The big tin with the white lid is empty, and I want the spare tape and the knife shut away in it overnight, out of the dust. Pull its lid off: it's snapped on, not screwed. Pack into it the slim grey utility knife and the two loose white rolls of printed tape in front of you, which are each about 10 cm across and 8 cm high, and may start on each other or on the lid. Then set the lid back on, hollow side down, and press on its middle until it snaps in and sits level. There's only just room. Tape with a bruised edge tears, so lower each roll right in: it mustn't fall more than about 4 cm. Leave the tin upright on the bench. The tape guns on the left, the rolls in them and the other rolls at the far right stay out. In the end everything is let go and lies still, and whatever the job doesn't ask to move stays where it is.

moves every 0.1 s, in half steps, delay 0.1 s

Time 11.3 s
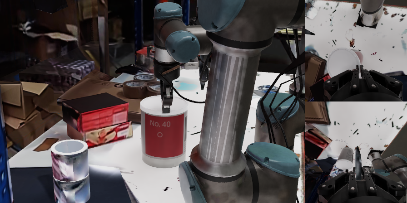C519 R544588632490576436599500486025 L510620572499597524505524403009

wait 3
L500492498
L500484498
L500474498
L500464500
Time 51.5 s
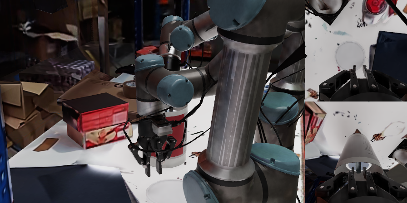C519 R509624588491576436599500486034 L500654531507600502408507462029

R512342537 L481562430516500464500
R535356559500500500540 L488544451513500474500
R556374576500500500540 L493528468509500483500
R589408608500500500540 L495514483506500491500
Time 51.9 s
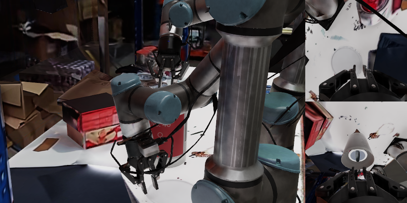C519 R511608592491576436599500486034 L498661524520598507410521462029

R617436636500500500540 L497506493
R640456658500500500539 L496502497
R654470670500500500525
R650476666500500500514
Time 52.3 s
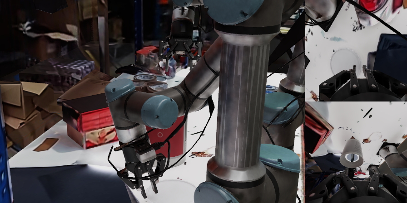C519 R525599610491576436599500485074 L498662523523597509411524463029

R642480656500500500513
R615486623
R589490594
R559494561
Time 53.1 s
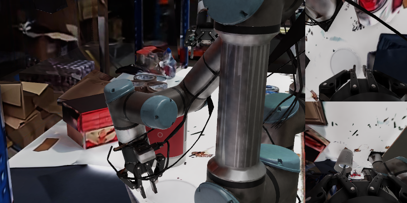C519 R545596632491576436599500485087 L497662523523597509411525463029

hold
hold
hold
hold
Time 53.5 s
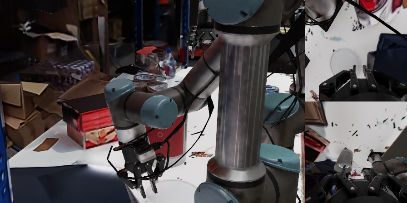C519 R546596632491576436599500485087 L497662523522597509411524463029

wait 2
L502504498
L502508498
L502514498
L502520500
L500522500
L500522500
L500516500
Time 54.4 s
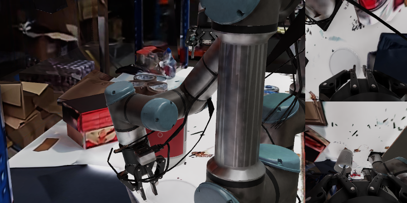C519 R546596632491576436599500485087 L498664523522597509410524463029

L500512498
L502506498
L502504498
L500502500498500500472
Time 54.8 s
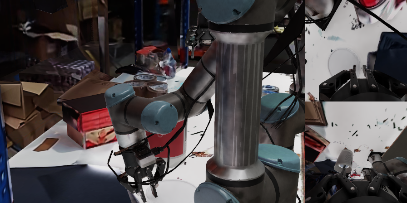C519 R546596632491576436599500485087 L498665523522597509411524463029

L500502500498500500472
L500502500498500500472
hold
L500500500500500500486
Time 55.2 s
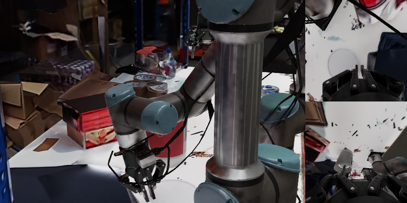C519 R546596632491576436599500485087 L498666523523597509411524462012

L500494498500500500491
L500496500500500500491
L500496500500500500491
L498496500
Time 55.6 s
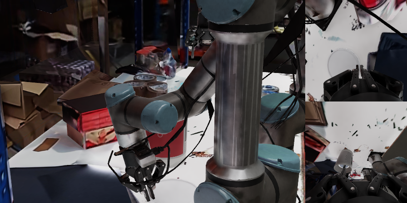C519 R546596632491576436599500485087 L498665522523597508411524462010

L498496502
L498496502
hold
L498492500
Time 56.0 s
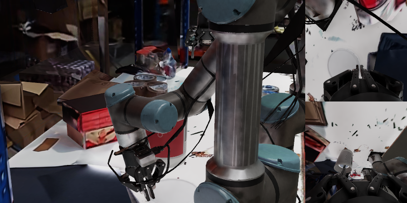C519 R546596632491576436599500485087 L498665522523597508411524462010

L500486500
L500476500
L500468500
L500448500
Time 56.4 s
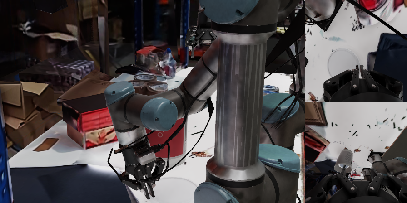C519 R546596632491576436599500485087 L498663523523597509411524462009

L500430500
L500428500
L500432500
L500450498
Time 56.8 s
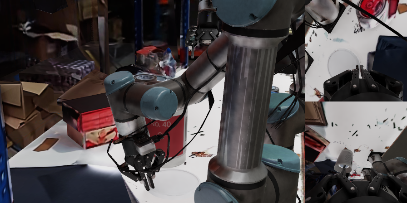C519 R546596632491576436599500485087 L498656523523597509411524462009

L500468498
L500484498
L500492500
hold
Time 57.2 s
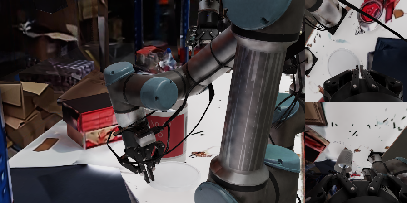C519 R546596632491576436599500485087 L498651523523597509411524462009

hold
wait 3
L500492500500496500491
L500482500
L500450502500488500491
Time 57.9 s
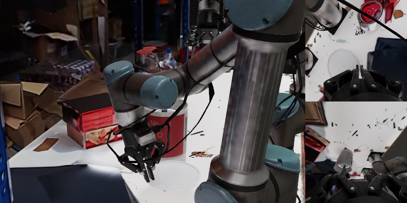C519 R546596632491576436599500485087 L498651523523597509411524462009

L499422504500482500491
L501380508502472500491
L500346510502464500491
L499322516500458500491
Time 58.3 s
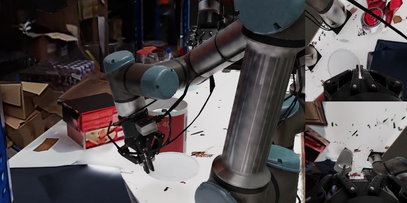C519 R546596632491576436599500485087 L497642523522597510413524456009

L498308522500454500491
L497318542500452500491
L494332562500450500491
L490364594500450500491
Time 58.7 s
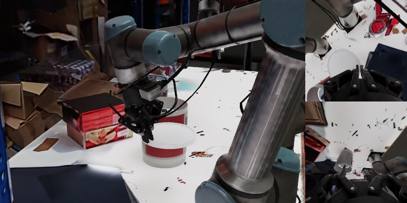C519 R546596632491576436599500485087 L497621526519597514423524441009

L488392620500450500491
L482428653500450500491
L478458679500450500492
L475480697500450500492
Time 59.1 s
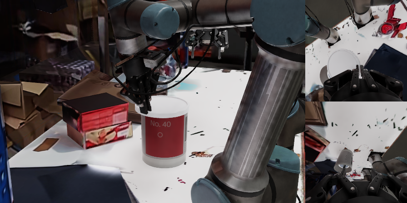C519 R546596632491576436599500485087 L495606542515597518439524424009

L475496705500452500492
L478504689500456500492
L481506671500462500492
L485506633500470500492
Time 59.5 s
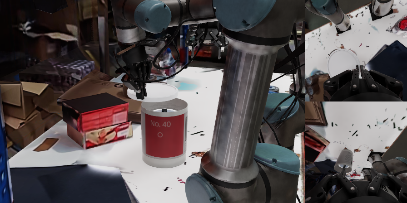C519 R546596632491576436599500485087 L492605563512597520453524415009

L489506600500478500492
L493504564500486500492
L496502538500492500492
L499502520
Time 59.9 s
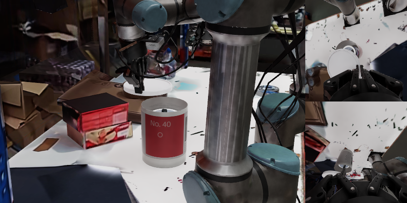C519 R546596632491576436599500485087 L490606576510597522463524410009

L500502512
L501502506
hold
hold
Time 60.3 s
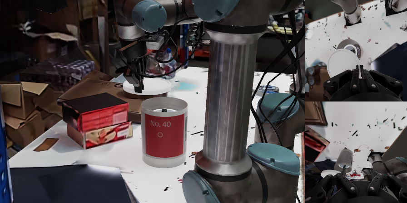C519 R546596632491576436599500485087 L490606578509597522464524410009

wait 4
L507502495
L515506492
L539516484
L559526476
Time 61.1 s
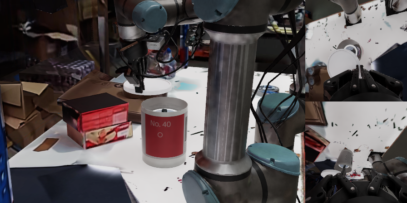C519 R546596632491576436599500485087 L491607578509597522463524410009

L572534470
L579540467
L566540473
L550540478
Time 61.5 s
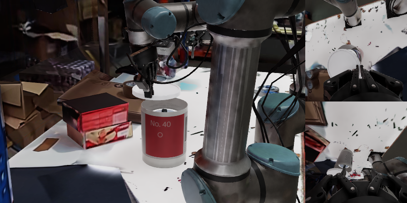C519 R546596632491576436599500485087 L499610575509597522463524410009

L533538485
L520538491
L511536494
L507536495
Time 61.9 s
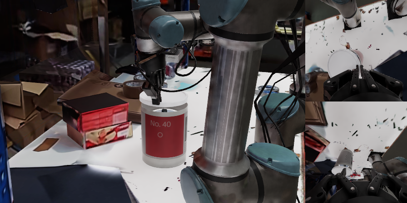C519 R546596632491576436599500485087 L504615573509597522463524410009

L503526496
L502520498
L500512498500500500516
L500508498500500500516
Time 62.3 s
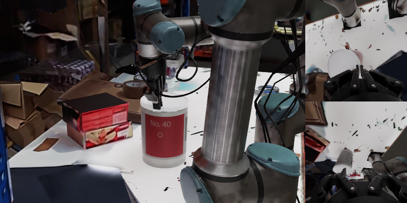C519 R546596632491576436599500485087 L504618573509597522463524410009

L500504498500500500516
L500504498500500500516
L500502498500500500505
hold
